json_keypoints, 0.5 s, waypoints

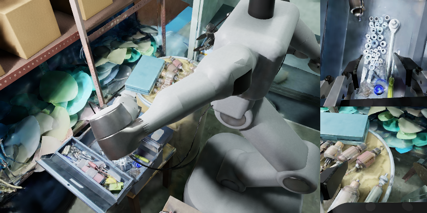R 307 -325 317, 78 22 -58, 28 -96 2, 100. L 408 304 121, 24 7 -97, 15 -99 -3, 46. Camera -82 755 1109, 32 -58 -75, -87 -49 0
{"right": {"points": [212.4, -351.3, 387.0, 289.7, -267.5, 316.0, 323.4, -383.1, 318.5]}, "left": {"points": [379.5, 295.7, 237.0, 413.2, 271.0, 119.7, 403.0, 336.3, 121.7]}}

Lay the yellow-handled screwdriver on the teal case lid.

{"left": {"points": [307.0, 307.3, 219.3, 336.1, 254.7, 110.2, 331.5, 319.6, 97.8]}}
